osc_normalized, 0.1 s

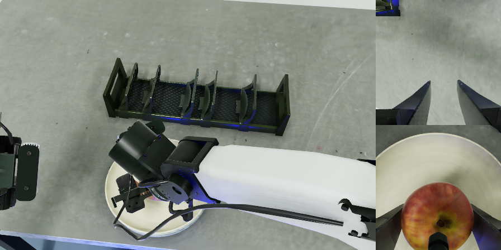R 229 74 65, 40 26 -88, 56 -83 1, 68. L 183 287 142, 54 3 -84, -84 -6 -54, 28. Camera -36 -19 623, 58 8 -81, 14 -99 0

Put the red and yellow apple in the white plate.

[0.000, 0.000, 0.000, 0.000, 0.000, 0.000, 0.37, 0.000, 0.000, 0.000, 0.000, 0.000, 0.000, 0.35]
